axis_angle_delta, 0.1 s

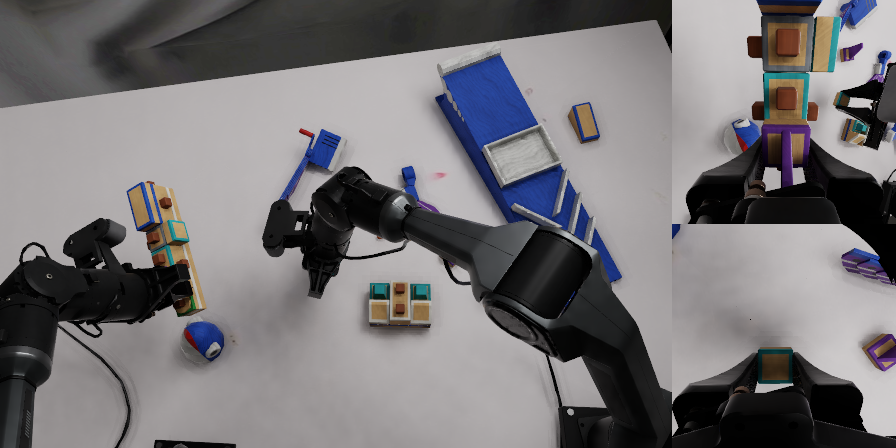R 302 84 51, 0 28 -96, 96 -26 -7, 31. L 235 275 164, 27 -35 -89, 15 -90 40, 31. Camera -4 -1 843, 42 6 -91, -8 -99 -10

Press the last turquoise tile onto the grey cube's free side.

right position: -0.5 -1.3 2.4; rotation: 0.14 0.53 -0.84 12.7; gripper: 0.0
left position: -1.5 0.2 -0.3; rotation: 0.56 -0.23 -0.80 13.4; gripper: 0.0
